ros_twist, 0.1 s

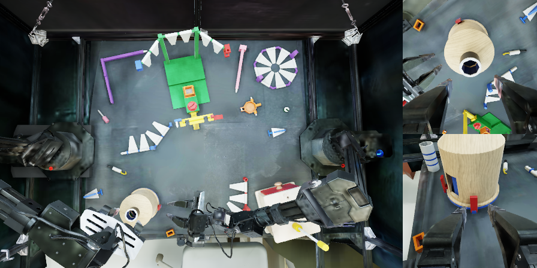R -200 95 71, 13 96 -26, 99 -15 -3, 28. L -186 194 216, 0 1 -100, 50 86 0, 55. Camera -20 6 857, 9 -2 -100, -1 -100 2

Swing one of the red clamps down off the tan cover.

right_twist: {linear: {x: 0.003, y: -0.005, z: -0.009}, angular: {x: 0.00, y: 0.00, z: 0.00}}
right_gripper: {position: 0.027}
left_twist: {linear: {x: 0.000, y: 0.000, z: 0.000}, angular: {x: 0.00, y: 0.00, z: 0.00}}
left_gripper: {position: 0.054}
